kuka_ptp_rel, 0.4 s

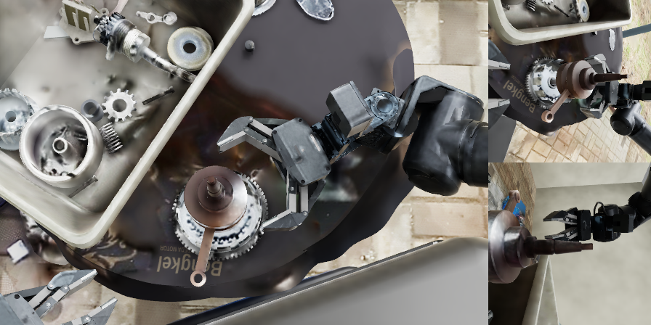R joints -25 -41 77 -83 -47 -37 52, 270 4 93, -18 98 8, 98 18 -4, 107. L joints -14 105 -69 -145 41 -2 -7, 201 184 132, 26 -72 -64, -94 -34 0, 32. Camera 157 22 797, 20 -7 -98, -31 -95 0

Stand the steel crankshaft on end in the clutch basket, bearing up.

R: PTP_REL {A1 0.05, A2 -2.16, A3 -0.44, A4 -0.34, A5 -1.74, A6 -0.86, A7 2.17}
R: GRIP(106.3)
L: GRIP(31.9)
